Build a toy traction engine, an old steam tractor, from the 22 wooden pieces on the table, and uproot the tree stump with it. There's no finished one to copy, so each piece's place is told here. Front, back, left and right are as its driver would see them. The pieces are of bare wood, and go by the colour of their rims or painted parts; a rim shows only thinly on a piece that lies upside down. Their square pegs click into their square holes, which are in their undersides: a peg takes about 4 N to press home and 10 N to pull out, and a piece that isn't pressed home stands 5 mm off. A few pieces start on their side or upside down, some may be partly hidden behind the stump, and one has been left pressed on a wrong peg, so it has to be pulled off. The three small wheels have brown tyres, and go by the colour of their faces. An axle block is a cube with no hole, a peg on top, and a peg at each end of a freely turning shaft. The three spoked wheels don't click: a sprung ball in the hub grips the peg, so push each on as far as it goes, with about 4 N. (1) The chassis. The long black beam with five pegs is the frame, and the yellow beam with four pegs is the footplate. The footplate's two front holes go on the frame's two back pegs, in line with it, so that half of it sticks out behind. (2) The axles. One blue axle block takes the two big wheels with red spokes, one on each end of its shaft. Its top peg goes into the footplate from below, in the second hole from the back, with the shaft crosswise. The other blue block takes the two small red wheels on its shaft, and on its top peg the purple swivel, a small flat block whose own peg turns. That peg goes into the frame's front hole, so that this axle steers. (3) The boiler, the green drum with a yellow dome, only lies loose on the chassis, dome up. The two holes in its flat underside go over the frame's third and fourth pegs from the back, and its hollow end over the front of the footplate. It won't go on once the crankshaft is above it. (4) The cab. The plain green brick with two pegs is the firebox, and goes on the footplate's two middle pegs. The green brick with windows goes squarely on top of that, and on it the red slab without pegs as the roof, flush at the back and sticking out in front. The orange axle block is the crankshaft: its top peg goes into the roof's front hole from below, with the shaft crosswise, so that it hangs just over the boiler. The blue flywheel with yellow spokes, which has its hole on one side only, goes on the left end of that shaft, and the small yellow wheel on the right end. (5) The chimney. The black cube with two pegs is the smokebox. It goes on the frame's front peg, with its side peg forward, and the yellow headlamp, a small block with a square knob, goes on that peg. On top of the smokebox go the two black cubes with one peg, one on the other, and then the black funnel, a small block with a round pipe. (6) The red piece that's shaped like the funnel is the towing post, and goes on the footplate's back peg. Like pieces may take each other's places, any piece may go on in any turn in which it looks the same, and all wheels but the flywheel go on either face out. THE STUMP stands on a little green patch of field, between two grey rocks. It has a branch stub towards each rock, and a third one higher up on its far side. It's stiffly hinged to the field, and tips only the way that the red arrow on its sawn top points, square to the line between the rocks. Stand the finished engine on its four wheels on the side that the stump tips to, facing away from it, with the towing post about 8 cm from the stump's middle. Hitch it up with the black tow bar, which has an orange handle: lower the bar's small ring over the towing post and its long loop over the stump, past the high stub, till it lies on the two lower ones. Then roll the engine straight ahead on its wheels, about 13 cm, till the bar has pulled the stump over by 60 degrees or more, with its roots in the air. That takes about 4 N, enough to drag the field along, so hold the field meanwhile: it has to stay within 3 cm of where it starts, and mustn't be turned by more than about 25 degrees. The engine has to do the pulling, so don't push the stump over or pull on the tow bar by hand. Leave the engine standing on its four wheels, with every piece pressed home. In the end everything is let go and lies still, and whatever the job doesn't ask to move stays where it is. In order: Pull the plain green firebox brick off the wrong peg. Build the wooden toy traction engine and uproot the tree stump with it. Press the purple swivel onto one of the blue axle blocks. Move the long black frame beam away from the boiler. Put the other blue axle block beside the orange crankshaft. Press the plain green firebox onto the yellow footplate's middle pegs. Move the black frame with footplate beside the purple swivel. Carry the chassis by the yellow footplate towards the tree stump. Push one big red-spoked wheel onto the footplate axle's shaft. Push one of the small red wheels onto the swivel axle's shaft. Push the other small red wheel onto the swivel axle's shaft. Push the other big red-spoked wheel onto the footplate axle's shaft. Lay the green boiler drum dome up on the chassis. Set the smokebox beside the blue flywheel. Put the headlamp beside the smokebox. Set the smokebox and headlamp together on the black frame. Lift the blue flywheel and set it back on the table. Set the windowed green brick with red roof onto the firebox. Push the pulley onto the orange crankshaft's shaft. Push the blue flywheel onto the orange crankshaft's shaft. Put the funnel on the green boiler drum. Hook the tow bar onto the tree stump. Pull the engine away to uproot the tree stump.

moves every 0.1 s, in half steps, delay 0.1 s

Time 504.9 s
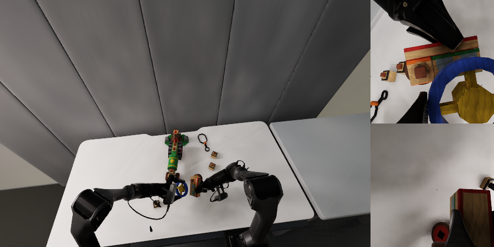C549 R513728333434574486437436456031 L492722334580555523476565427078

R500504486493500500490 L502498503
R497502490
R497500492
R498498497
